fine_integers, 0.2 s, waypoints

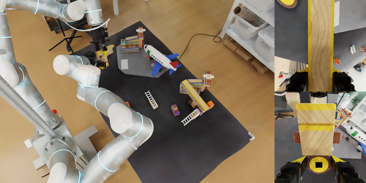R 463 206 146, 63 24 -74, 67 -66 35, 51. L 501 259 174, -24 -62 -75, 66 -66 35, 31. Camera 181 -611 1260, 28 41 -87, 83 -56 0
46348,20608,14604,25748,12707,11105,5141,50078,25941,17362,23748,8193,-6129,3133

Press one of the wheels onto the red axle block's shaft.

45914,20663,14794,25720,12723,11273,1157,50039,25901,17380,23750,8184,-6136,0
